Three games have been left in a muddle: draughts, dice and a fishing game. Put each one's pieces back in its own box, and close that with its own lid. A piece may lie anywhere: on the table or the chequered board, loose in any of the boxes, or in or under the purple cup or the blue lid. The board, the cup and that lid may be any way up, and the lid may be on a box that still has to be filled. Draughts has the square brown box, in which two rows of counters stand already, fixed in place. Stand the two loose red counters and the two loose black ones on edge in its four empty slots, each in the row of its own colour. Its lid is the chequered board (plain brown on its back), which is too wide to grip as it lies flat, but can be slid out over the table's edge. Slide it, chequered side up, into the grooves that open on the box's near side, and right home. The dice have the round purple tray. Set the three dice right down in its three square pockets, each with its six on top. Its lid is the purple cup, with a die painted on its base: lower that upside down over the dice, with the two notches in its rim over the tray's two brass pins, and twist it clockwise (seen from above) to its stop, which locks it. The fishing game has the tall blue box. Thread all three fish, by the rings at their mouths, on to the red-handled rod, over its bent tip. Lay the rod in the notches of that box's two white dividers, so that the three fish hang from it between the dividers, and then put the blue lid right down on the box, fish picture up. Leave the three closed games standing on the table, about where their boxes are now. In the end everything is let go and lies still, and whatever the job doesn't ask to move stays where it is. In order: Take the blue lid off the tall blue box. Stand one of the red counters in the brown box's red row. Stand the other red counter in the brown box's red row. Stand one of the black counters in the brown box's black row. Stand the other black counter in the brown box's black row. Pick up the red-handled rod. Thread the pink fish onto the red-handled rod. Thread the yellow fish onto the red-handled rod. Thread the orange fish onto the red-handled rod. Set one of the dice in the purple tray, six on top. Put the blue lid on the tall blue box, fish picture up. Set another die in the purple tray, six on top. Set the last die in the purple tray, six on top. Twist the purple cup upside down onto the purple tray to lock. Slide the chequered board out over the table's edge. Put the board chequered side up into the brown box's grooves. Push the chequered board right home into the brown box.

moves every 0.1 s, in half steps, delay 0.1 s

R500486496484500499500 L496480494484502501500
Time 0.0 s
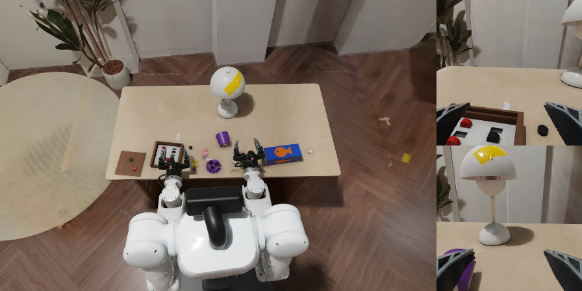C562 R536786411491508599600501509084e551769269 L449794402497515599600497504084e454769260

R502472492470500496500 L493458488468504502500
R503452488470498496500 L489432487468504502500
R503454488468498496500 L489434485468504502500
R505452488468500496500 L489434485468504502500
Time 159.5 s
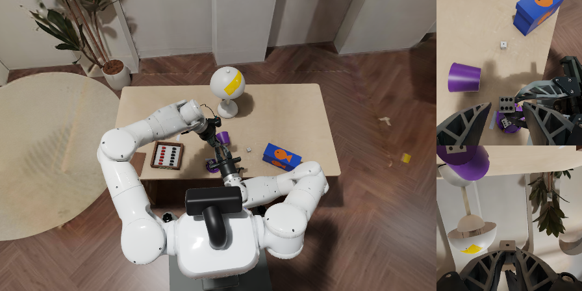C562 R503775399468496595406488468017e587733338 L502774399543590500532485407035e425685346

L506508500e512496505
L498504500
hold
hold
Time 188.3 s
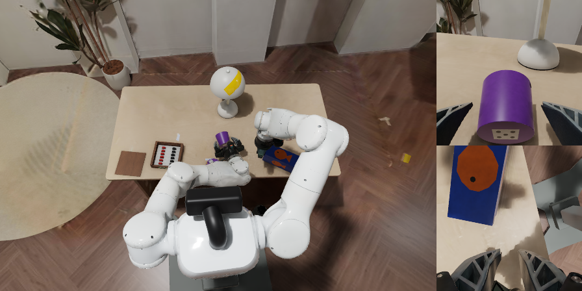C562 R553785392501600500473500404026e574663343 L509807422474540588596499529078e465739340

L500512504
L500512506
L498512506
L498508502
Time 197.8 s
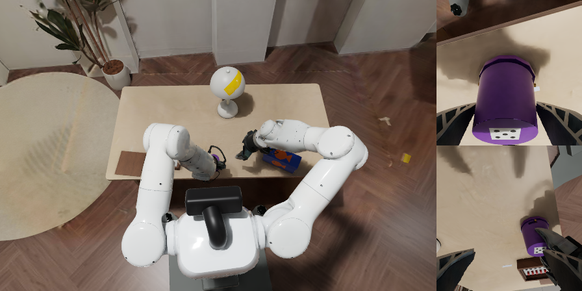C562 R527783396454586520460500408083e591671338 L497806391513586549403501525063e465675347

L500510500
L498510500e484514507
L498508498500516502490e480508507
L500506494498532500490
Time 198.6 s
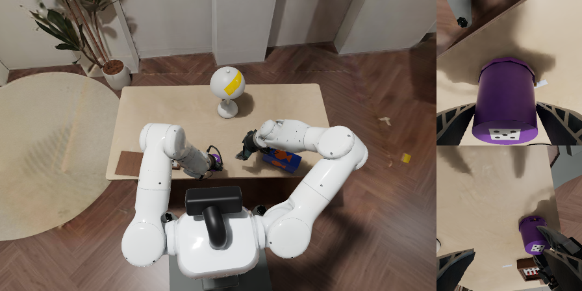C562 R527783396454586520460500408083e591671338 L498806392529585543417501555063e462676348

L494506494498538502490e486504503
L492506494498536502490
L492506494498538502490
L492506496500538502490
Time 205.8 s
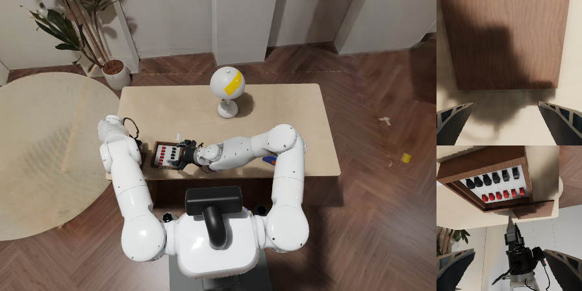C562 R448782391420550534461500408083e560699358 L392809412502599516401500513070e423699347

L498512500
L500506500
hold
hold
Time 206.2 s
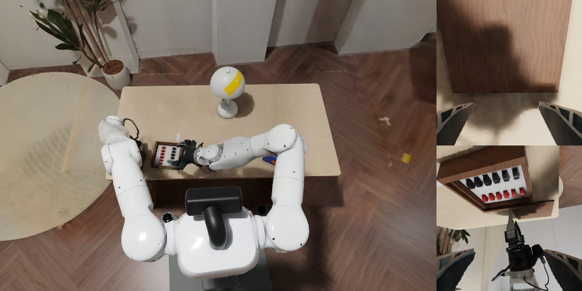C562 R448782391420550534461500408083e560699358 L391811412502599515401500511070e423702347

hold
L500512498
L502524498
L500528494
L498524494
L495514484500494500500
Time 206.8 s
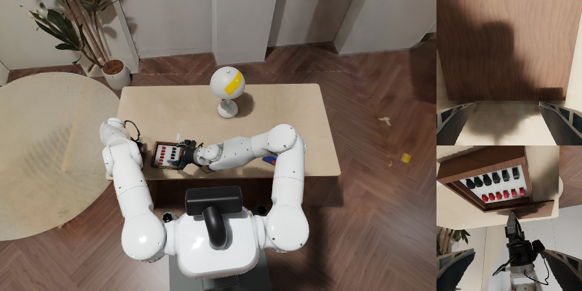C562 R448782391420550534461500408083e560699358 L391815411502599515401500511070e423703347

L496506472500490500500
L496502460500490500500
L496502460500490500500
L496500464498490498500
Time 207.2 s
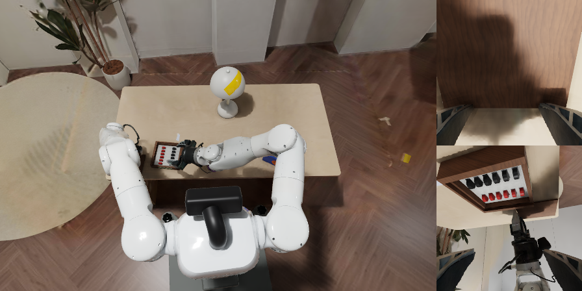C562 R448782391420550534461500408083e560699358 L391816406500599516400500504070e422699346

L496500472498494498500
L495500478498496500500
L495502480498494502500
L495502480
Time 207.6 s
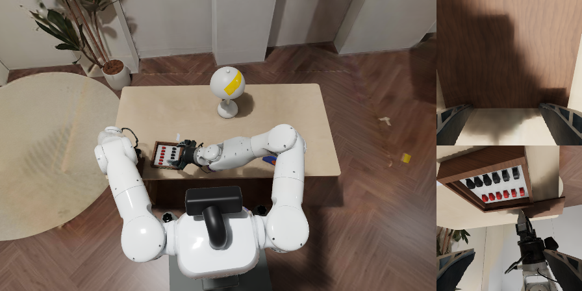C562 R448782391420550534461500408083e560699358 L390816401500599515400500500070e420695345

L495502480500496500500
L495500480
L495500482500496500500
L497502488
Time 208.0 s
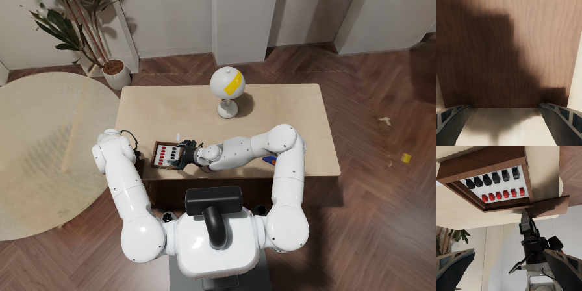C562 R448782391420550534461500408083e560699358 L390816398500599516400500498070e420693345

L496502494
L496500496
L496500496
L496502496
L498502496
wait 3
R502506504486510499460 L500474504500496498460
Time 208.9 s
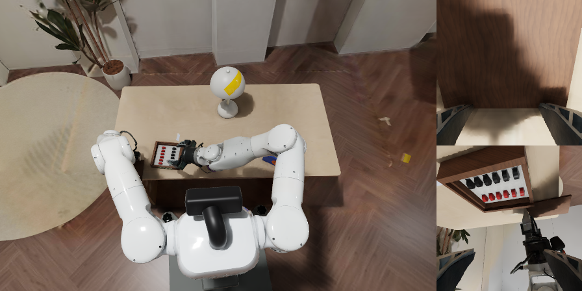C562 R448782391420550534461500408083e561700358 L390816398500599516400500497070e419691344

R504510506474518500460 L502448508504494494460
R502510506470522502460 L502442508515488485470
R502512506470522500460 L504454496521482477489
R502510506470522500462 L502472474524478475500
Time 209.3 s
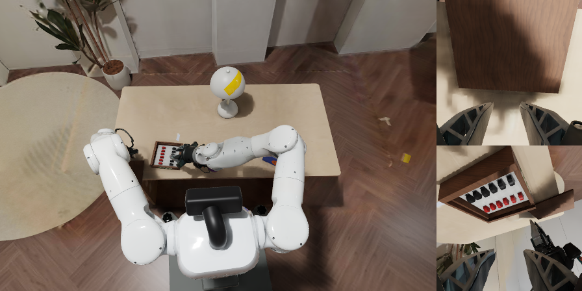C562 R449785392426558535447481417023e561701358 L389807397507597523401510489027e415685340

R502508506470522502477 L506478470524478475500
R502510506470522502500 L506486464522478473500
R502510506470522500500 L506488466524478473500
R502510508470522500500 L502492464524478475500
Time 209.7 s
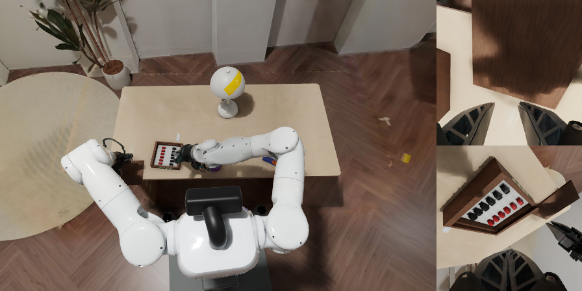C562 R451787394432566532433462436000e561704358 L390805389520588544409533476027e403681329

R502508506470520500500 L504494464524478475500
R502510506470520500500 L504498466524478473500
R500508506470522502500 L504500464522478473500
R500510506470522502500 L500502464522478475500
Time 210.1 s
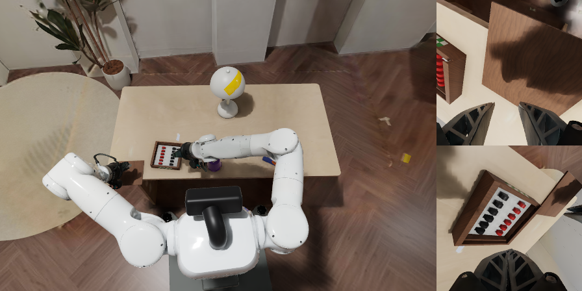C562 R452789395436572528425451455000e561707358 L391805382526577559419551470027e394684320

R500510506470522500500 L502502464524478475500
R500510506470522500500 L500504464524478475500
R500510504470520500500e494526498 L502506464522478475500
R502510506470522500500e492528498 L502506466524478475500
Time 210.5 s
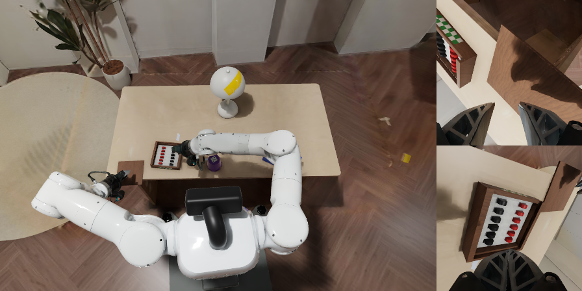C562 R453792397441578520419444483000e559711357 L391805374528559576437571469027e386693306

R498510506468522502500 L502506466524478475500
R498510504470522502500 L498508464522478475500
R500512506470522502500 L496508466524478475500
R500512504470522500500 L496512464524478475500
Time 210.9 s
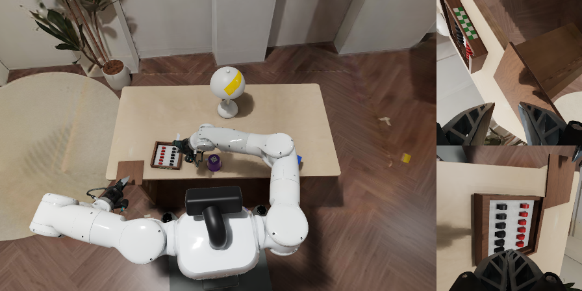C562 R453794397443581513419442507000e557714357 L391806368525541588454585473027e383702299

R500512506470522500500 L498518462521478477500
R498510504470522502500 L502522460519480477500
R500512504470522502500 L506524460519482477500
R498512502470522500500 L504526462519482477500
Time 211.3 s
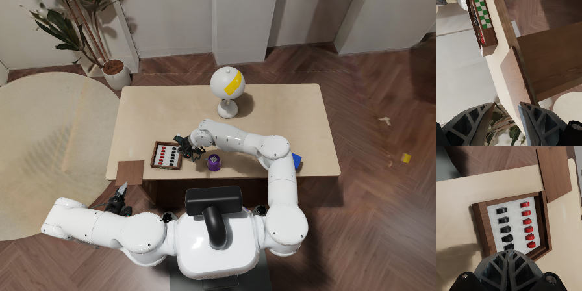C562 R454797398444583503423446533000e553718356 L390808360515523596474595482027e385716298

R498512502468522500500 L506526464520480475500
R498518502472520500500 L506530470520480475500e515578445
R498524502480516501500 L503530476519482479500
R496520498486510501500 L493520484517484487500e514556437
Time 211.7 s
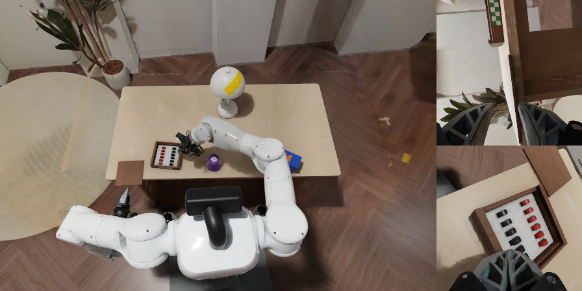C562 R454801398444583495429455553000e549721355 L392813355505507600492599493027e388729295

R498508500494504502500 L492514496510490493500
L493506512506494494500
R496498500 L499504520506494494500
L501504518506496494500
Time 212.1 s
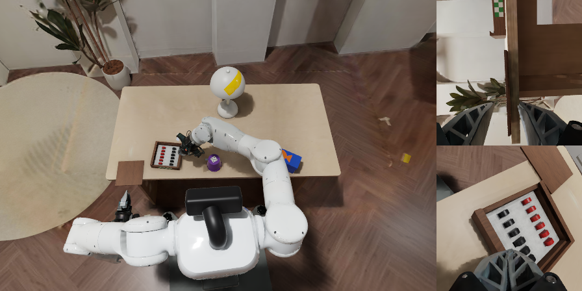C562 R454802398444582494430456556000e548723355 L391815355499502600497600498027e391736289

L501504516504496496500e507516484
R496498498 L499502516504496496500e507514482
L493502512504494496500
L498502508
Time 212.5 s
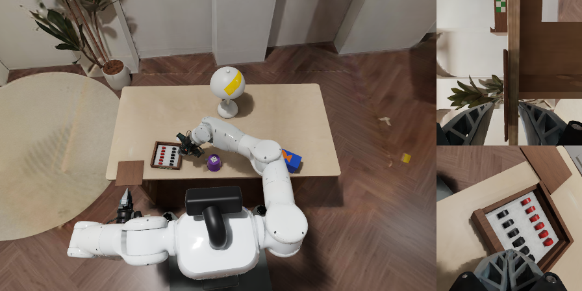C562 R454802398443582494430456556000e548723355 L391816358497500600500600500027e392738288

L500500504
hold
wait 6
L501500518
L500500530
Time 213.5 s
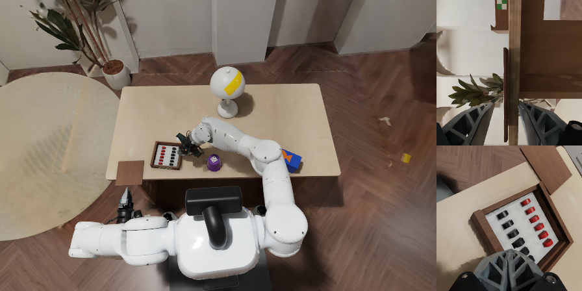C562 R453802398443582494430456556000e548723355 L391817359497500600501600500027e392739288

L500496536504500502500
L500496526
L501496520e501504490
L499496518e499502486
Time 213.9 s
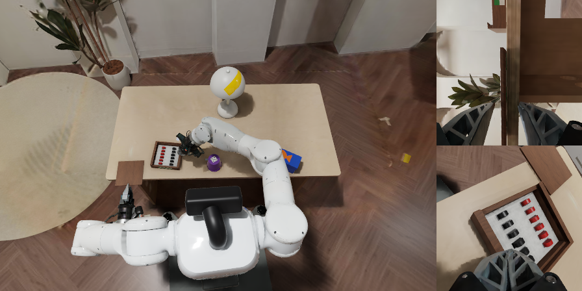C562 R453802398443582494430456556000e548723355 L391816365497499600500600501027e393740289

L493496514
L495498514
L499498516
L501496518
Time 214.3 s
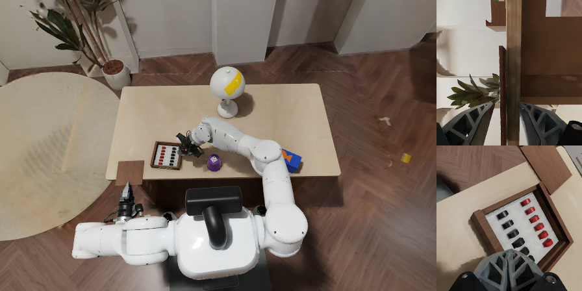C562 R453802398443582494430456556000e548723355 L390816368496499600500600501027e393741288

L501496512
L502498506e500502492
L502498504e501502490
hold
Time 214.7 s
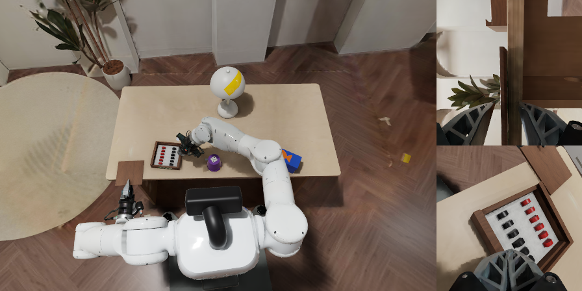C562 R453802398443582494430456556000e548723355 L391816369496498600500600502027e393741288

L500500500500500500474
L500500500500502500474
L500498500500502500487
L500500500498500500495
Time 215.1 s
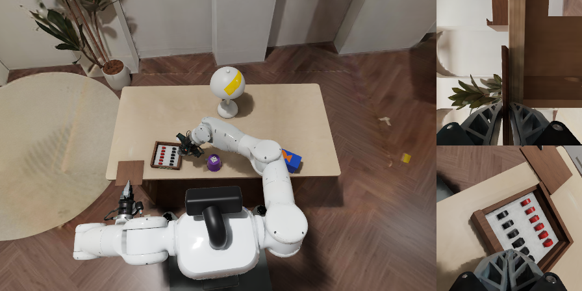C562 R453802398443582494430456556000e548723355 L391816369497498600500600502006e393741287

L500502500498500500495
L500500500500500500495
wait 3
R502516500 L500482500499500490495
R502530500 L500464500499500482495
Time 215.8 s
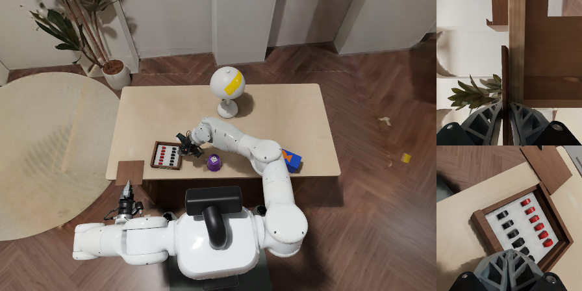C562 R453802399443582494430455556000e547723355 L391815369497500600502600500006e392739287

R502536496 L500456498500500470495
R500530496 L502460502500500464495
R500518498 L504462500498500462495
R500508498 L504462500498500462495
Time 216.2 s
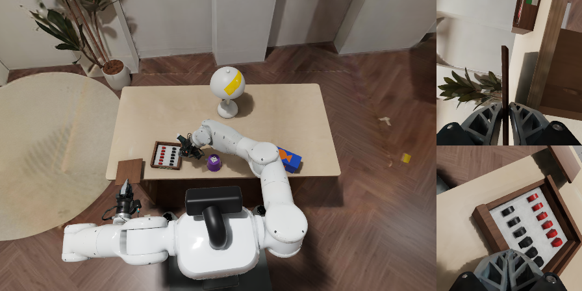C562 R453807399443582494430455556000e546725354 L391809368497503600527596498006e388732285

R502506496 L506464498500500462495
R502506496 L508464498500500462495e487468481
R502506496 L508466494498500462495e487468481
R504506496 L507468490498500462495
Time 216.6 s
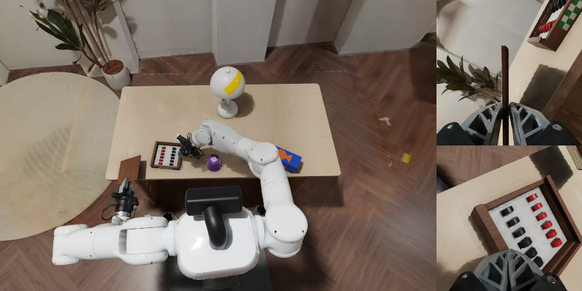C562 R453807399443582494430455556000e546725354 L393802367499505600555583496006e385724282

R504506496 L513472489498500462495
R502506498 L515472491498500462495
R502504498 L517474489498500462495
R502504498 L517474487498500464495
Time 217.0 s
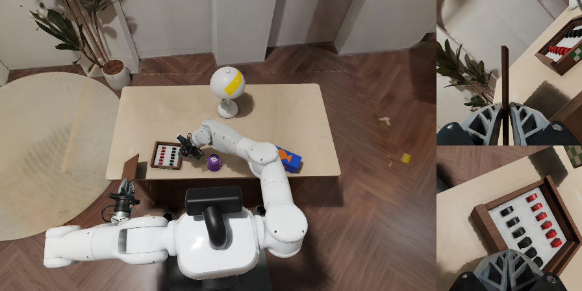C562 R453807399443582494430455556000e546725354 L396797365501507600576564495006e383718280

R504504496 L519478485498500462495
R504504496 L519482485498500462495
R502504498 L521486483496500462495
R502504498 L521486481496500462495
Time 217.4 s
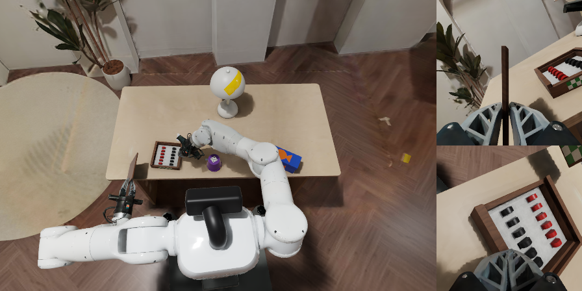C562 R453807399443582494430455556000e546725354 L400794363503508600590543494006e382714279

R504504498 L521488481498500464495
R504504498 L521492481496500464495
R502504498 L523494481496500462495
R502504498 L525494483494496466495
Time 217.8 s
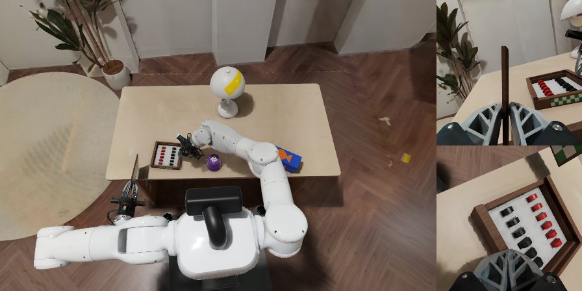C562 R453807399443582494430455556000e546725354 L405792359505509599598517493006e382712278

R504504498 L515498489497500478495
R504504498 L511494489499500478495e511512424
R502504498 L503498488503500480495e518522405
R502504498 L505496480500500468495e527528377
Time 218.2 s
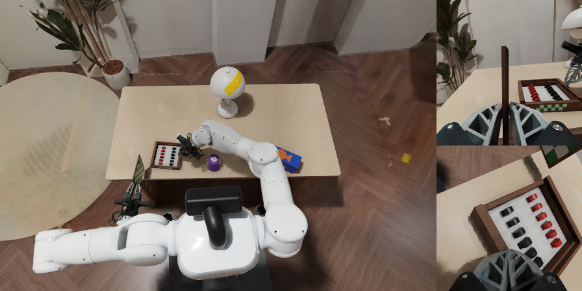C562 R453807399443582494430455556000e546725354 L411792359508510599600504491006e383713273

R504504498 L498494472498496460495e531520376
R504504498 L492490465497494454495e533512386
R502504498 L494490466497494452495e527506413
R502504498 L504494472499496456495e519504449
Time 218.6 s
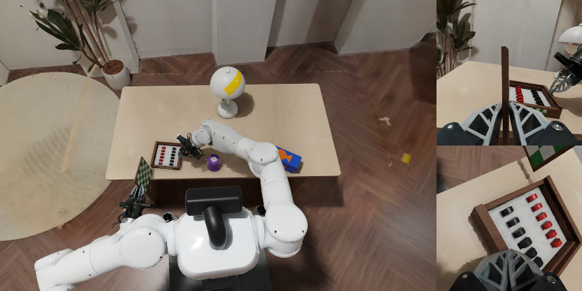C562 R453807399443582494430455556000e546725354 L414793354510509599595471493006e387717259

R504504498 L517500483498498462495
R504504498 L523504487498500464495
R502504498 L529508486498502462495e529524456
R502504498 L527510488498500462495e540532442
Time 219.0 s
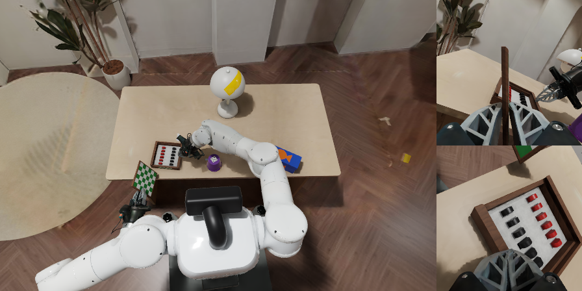C562 R453807399443582494430455556000e546725354 L419794351514508599585449492006e390720252

R504504498 L517510489498496462495
R504504498 L519510491496498462495
R502504498 L520512493496500464495e534528468
R502504498 L522516493498500464495e536532470
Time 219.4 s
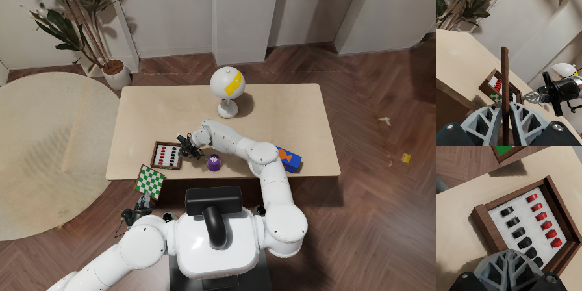C562 R453807399443582494430455556000e546725354 L424797348515506599565424495006e397726244

R504504498 L514516497498498462495
R504504498 L518518499498500462495
R502504498 L520520499498500462495
R502504498 L520524499498500462495
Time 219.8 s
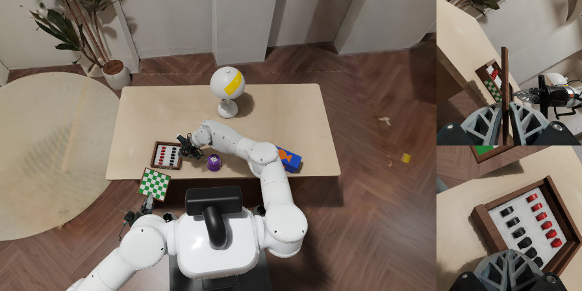C562 R453807399443582494430455556000e546725354 L427800347516504599545411496006e402731241

R504504498 L516526503498500462495
R504504498 L514526505496500462495
R502504498 L512526509496500464495
R502504498 L509524511498500466495
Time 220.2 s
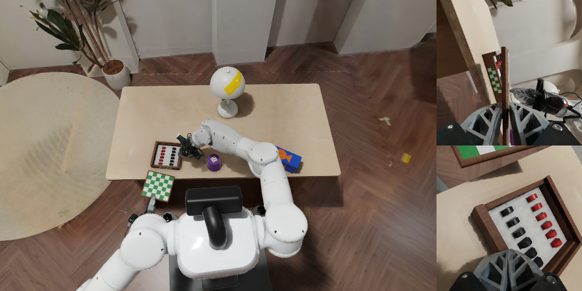C562 R453807399443582494430455556000e546725354 L430806348517501599515401498006e406738242

R504504498 L506516508499500478495
R504504498 L503508512499500488495
R502504498 L503506516498502492495
R502504498 L505506518500502492495
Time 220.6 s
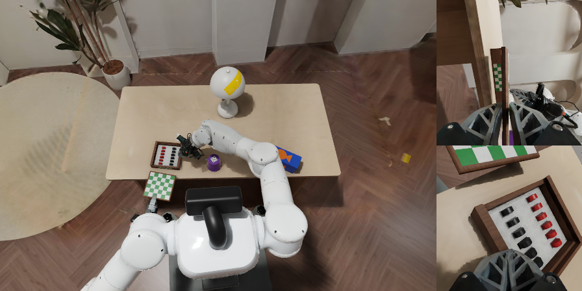C562 R453807399443582494430455556000e546725354 L430808350517500599506400499006e408742243

R504504498 L505506516500500492495
R504504498 L505504516500500492495
R502504498 L503504516498500492495
R502504498 L501504512
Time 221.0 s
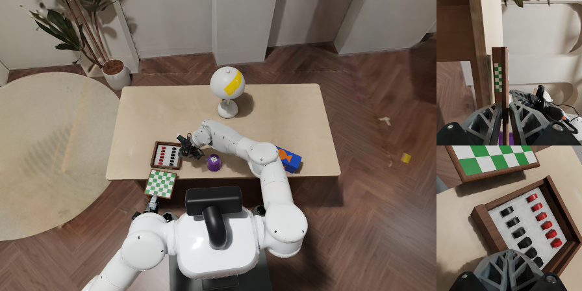C562 R453807399443582494430455556000e546725354 L430808352517499599501400499006e409743244

R504504498 L504502506
R504504498 L504502502
R502504498
R502504498
R504504498
R504504498
R502504498
R502504498
R504504498
R504504498
R502504498
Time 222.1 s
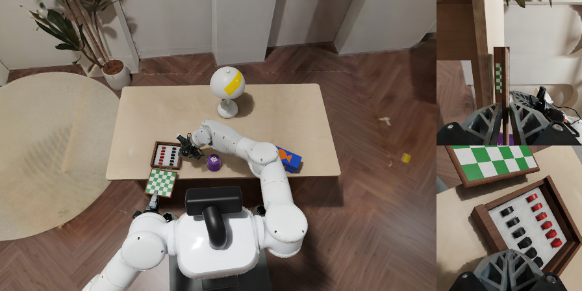C562 R453807399443582494430455556000e546725354 L431809353517499599500400499006e409744245

R502504498
R504504498
R504506498500500498508 L502498508500500500508
R502506498 L503498516
R502506498 L505496522
R502506498 L503496524
R502506498 L501498518
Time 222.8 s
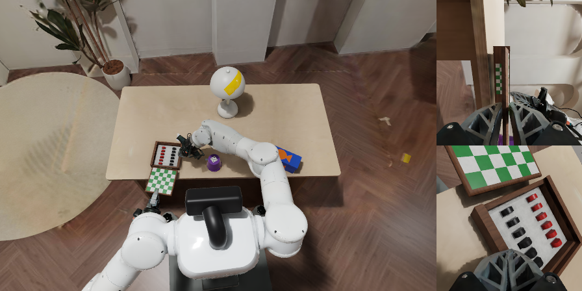C562 R453807399443582494430455556000e546725354 L431809357517500599500400500006e409745246

R504506498 L499500512
R504506498 L498504504
R504506498 L496504502
R502506498 L494504502
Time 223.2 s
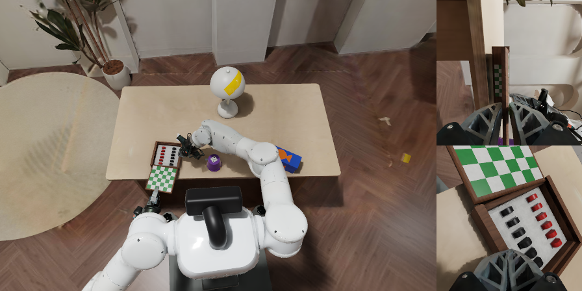C562 R453807399443582494430455556000e546725354 L431809358517499599500400499006e409746247

R502506498 L492502502
R504506498 L494502504
R504506498 L498500506500498502500
R504506498 L501500510500496502500
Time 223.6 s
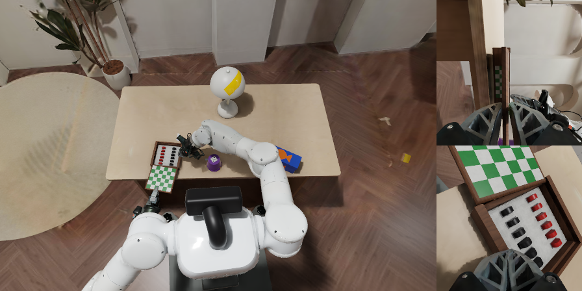C562 R453807399443582494430455556000e546725354 L431809359517499599500400499006e409747248

R504506498 L505500512500494500500
R504506498 L506500508
R504506498 L506500508500496500500
R504506498 L505500510500494502500
